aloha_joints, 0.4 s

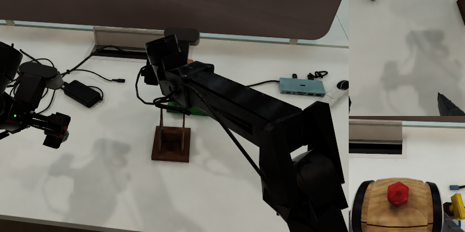R joints 37 134 115 -16 32 22, 564 -7 132, 86 -2 -51, -3 -100 -1, 80. L joints -11 78 66 -49 2 4, 328 242 152, 46 -12 -88, -25 -97 1, 86. Camera -37 -53 611, 68 7 -73, 11 -99 0
[-0.183, 1.362, 1.157, -0.860, 0.034, 0.068, 0.98, 0.645, 2.339, 2.007, -0.281, 0.556, 0.377, 0.91]

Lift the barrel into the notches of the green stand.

[-0.183, 1.362, 1.157, -0.860, 0.034, 0.068, 1.00, 0.645, 2.356, 2.002, -0.280, 0.556, 0.384, 0.77]
